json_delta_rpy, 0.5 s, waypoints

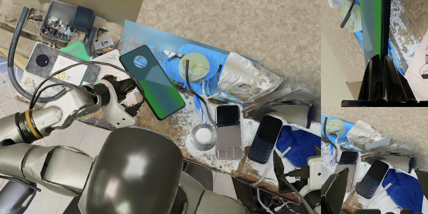R 165 -270 168, 74 34 -57, 41 -91 -2, 82. L 223 102 83, 55 -47 -69, -51 46 -72, 4. Camera 27 -23 983, 18 5 -98, 30 -96 0

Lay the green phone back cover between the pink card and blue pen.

{"right": {"position": {"x": 0.0, "y": -0.1, "z": 0.1}}, "left": {"position": {"x": -8.7, "y": -19.4, "z": -48.0}, "rotation": {"roll": -0.2, "pitch": 2.7, "yaw": -2.7}, "grip": 0.00}}
